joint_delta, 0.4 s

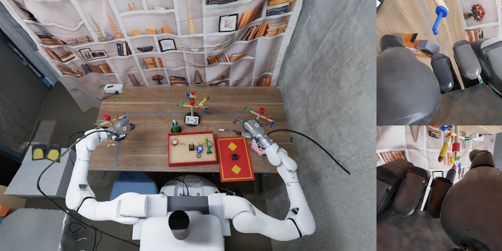R joints -100 -63 34 -110 -4 34 -1, 461 -280 327, 39 65 -65, -86 0 -52, 34, tips -38 -143 234, -37 -185 234, -9 -140 134, 11 -142 126, 27 -153 114. L joints 57 69 -8 -96 107 -47 36, 550 405 186, 65 26 -71, 45 -89 9, 59, tips -46 136 230, -47 207 230, -13 148 138, 9 151 137, 24 157 120. Camera -110 -33 1416, 47 2 -88, 0 -100 -2

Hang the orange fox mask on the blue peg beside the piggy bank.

R537528330372473308392502t500500500i500501500 L552477450391472510486457
